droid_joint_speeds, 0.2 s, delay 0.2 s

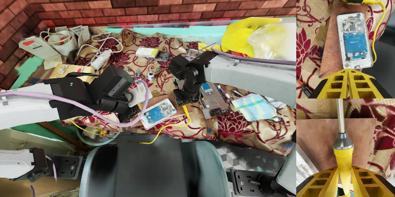R joints 43 124 95 -63 -1 25, 291 -124 36, -4 -1 -100, 31 -95 -1, 19. L joints -54 92 64 -30 5 8, 224 69 116, 24 -47 -85, -89 -45 0, 0. Camera 55 1 547, 44 7 -89, 7 -100 -4

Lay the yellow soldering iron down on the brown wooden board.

[0.00, -0.05, 0.14, -0.18, 0.00, 0.00, 0.69, 0.00, 0.00, 0.00, 0.00, 0.00, 0.00, 1.00]
